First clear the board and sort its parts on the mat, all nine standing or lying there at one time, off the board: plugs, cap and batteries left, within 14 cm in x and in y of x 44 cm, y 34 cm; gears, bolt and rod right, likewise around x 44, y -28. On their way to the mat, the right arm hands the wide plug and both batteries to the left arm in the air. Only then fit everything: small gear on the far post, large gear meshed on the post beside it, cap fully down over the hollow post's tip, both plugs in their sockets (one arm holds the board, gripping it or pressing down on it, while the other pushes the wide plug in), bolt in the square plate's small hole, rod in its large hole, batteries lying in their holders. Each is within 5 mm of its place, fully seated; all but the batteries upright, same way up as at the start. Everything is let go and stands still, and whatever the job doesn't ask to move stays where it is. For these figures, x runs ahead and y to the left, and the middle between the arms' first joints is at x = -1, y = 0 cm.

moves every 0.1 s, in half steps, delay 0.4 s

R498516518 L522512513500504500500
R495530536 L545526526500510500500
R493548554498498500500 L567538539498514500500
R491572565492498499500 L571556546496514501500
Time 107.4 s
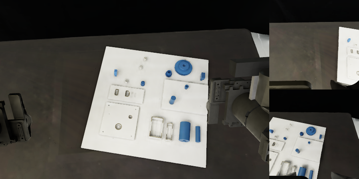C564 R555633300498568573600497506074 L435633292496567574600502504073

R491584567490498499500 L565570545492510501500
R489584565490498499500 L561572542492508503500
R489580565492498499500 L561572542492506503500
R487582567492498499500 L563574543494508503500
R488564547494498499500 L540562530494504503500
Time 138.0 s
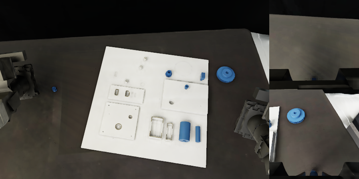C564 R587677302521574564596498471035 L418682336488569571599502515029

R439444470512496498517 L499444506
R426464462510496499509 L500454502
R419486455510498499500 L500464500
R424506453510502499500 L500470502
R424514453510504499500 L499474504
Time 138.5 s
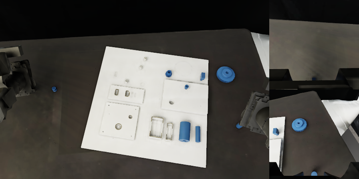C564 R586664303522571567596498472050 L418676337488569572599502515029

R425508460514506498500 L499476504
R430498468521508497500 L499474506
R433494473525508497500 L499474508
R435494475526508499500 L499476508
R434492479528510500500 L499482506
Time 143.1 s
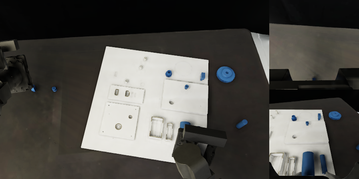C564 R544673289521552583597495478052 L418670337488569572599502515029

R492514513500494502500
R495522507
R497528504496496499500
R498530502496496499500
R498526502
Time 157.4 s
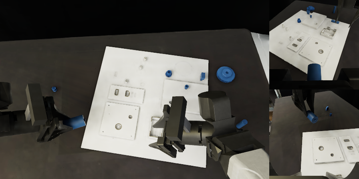C564 R514661288416549524528501596052 L458663296580551531535501407028

R535502513504538499483 L427518533502474498500
R540508505502542498493 L412524537500468498500
R533502508502534498508 L425520530500472498500
R533500510504534499500 L423518530502472500500
R537500509504538499500 L421518532502472502500
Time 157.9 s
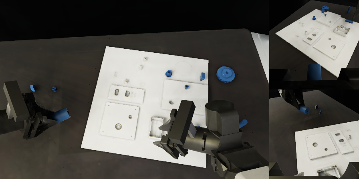C564 R517662287421550536542500591034 L447664301575550543548503412028

R542506504502542498500 L406524536502466502500
R534504505502534498500 L417522531500470502500
R535504507502536500500 L415520533502470502500
R538506505502540500500 L415520535502470502500
R538508501500542500500 L406522538501466504500
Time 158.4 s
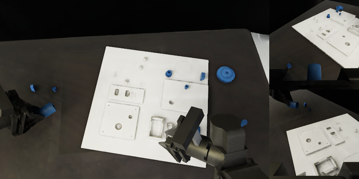C564 R522664286430550551559499581033 L434667306568549556563501422028

R544510500500548500500 L411534534503470504500
R548512500502554500500 L427540533505476507500
R553516497502558498500 L450544528505484505500
R553516495502562500500 L465550518503488504500
R557514498502564500500 L472536510502490502500
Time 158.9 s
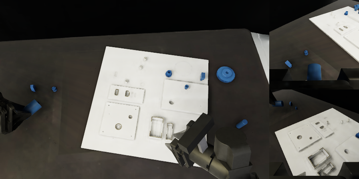C564 R528666286442550564574500567033 L421673310558549565575499434028

R559514498502564500500 L475522507501492504500
R561516496500566500500 L475506509503492504500
R561518494500566500500 L475504509503492504500
R549512496502550500500 L477504505502494502500
R549512494502546500500 L477506503500494502500
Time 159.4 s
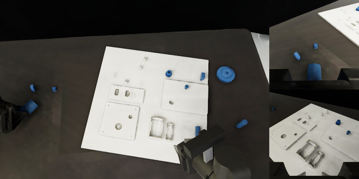C564 R536670284466551579591499540033 L418680313555549568578500437028

R547512494502544500500 L482506502500494502500
R542510491502542500500 L486506502
R533510492502532500500 L494502503
R531508492502530500500
R532510490500528500500
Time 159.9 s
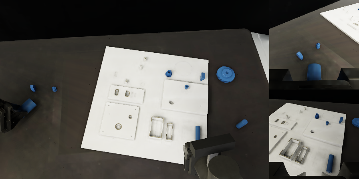C564 R543672284490551585599498513033 L415680313553549569579502439028

R530510490500528500500
R530512488500528498500
R528516486498526498500
R524516485496520497500
R522516487496514497500
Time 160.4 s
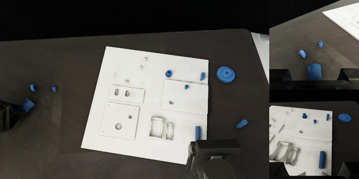C564 R547673284503550587600499498033 L415681314552549570580503440028

R518516486494510497500
R514516486494508497500
R514516486494506497500
R514516486495506495500
R512516487495504495500
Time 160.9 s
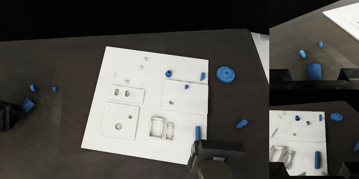C564 R549672284509549587599500489033 L415681314552549570580503440028

R508510489496504497500
R503504494
hold
hold
hold
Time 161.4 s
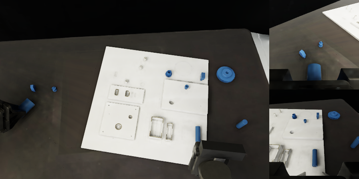C564 R551674282513550585599498486033 L415681314551549570580503440029

L500500500500500500524
L500500500500500500524
L500500500500500500517
hold
hold
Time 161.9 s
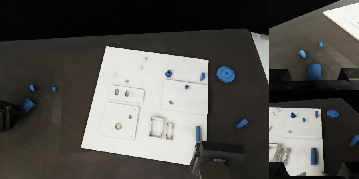C564 R551674282513550585599498486033 L415681314551549570580503440035

hold
R502500518 L500486500
R503500537 L500472500
R504498557 L500454500
R502486573506496503500 L500440500
R492464576513492506500 L500438502
R484460575519490507500 L500428502
R483468566519490507500 L500426500
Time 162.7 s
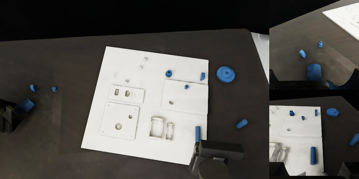C564 R553679282516555582599495484033 L415681314552549570580502440053

R487478555516492504500 L500430500
R490484545514494504500 L500440500
R488484541514494504500 L500452498
R491488535514496504500 L502460498
R494492527512496504500 L502460498
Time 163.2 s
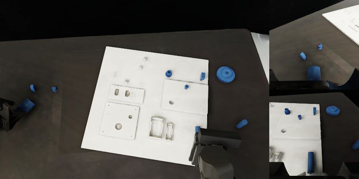C564 R553681289515555582599495485033 L415676314552550570580501440053

R495496522510496503500 L500458500
R496504516508496503500 L500458500
R496510512504496501500 L500462502
R496506512504496501500 L500474502
R496498514506496501500 L500490500
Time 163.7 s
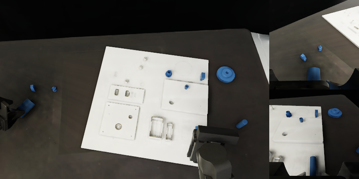C564 R552680292514552584599497485033 L415674313552550569580501440053

R496492516506496503500 L503504496
R494494513506494503500 L502506498
R496496514504494501500 L500506500
R496496514504496501500 L500504500
R498496512 L500504500
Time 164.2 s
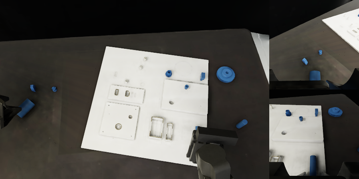C564 R552682291514552584599497485033 L415669314551549570580503440053

R499496508 L500504500
R499494506 L500504500
R499496504 L500504500
L500504500
L500504500
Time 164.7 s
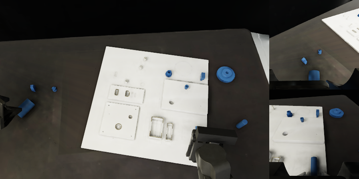C564 R552682292513551585599498486033 L415669314551549570580503440053

L500504500
L500504500
R500498502500500500474 L500504500
R500498502500500500474
R500498502500500500485
hold
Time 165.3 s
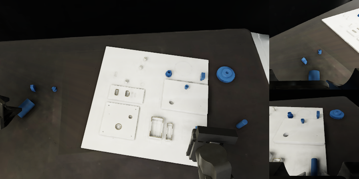C564 R552682293513550586599498487033 L415669314551549570580503440053

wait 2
R500480502 L502486500
R500460502 L504466499
R488444500500488500500 L532460490500512500500
R476436499500478500500 L561452482500522500500
R473452492496474499500 L572452477502526500500
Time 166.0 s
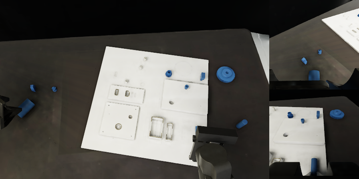C564 R552682293513550585599498487011 L415669314551549570580503440053

R470478486492470497500 L592452474504534501500
R466494481490468497500 L603454471506538499500
R464498483490466497500 L607460466506540499500
R471494488494474497500 L583466471506532499500
R469484494498472500500 L583470467504532497500
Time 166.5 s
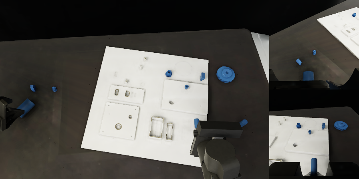C564 R548670295503547588600499497011 L421666311556551565575501434053

R467484494500470500500 L590476462503532496500
R463482493500466500500 L605476458503538496500
R471484494500474500500 L588476463504532497500
R469484494500472500500 L586478459503532494500
R467484494500470500500 L587482455501532494500
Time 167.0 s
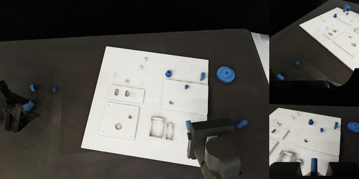C564 R543671294490550586599498512011 L433663307565551556564502423053

R463486493500466500500 L601482451501536496500
R471490494498474500500 L586482457501530494500
R469494492498472500500 L585480455501530494481
R467496492496470497500 L585480453501532494481
R463498491496466497500 L596480448501536496493
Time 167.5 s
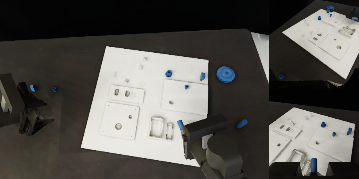C564 R536668294474549583595498531011 L449661303575551542547503412053

R471498492496474497500 L582480457501530494507
R469498490496472499500 L580474458503530494500
R467498490494468497500 L580472460505530495500
R463496489494466497500 L588468457505534495500
R455494490496458497500 L599466457505538495500
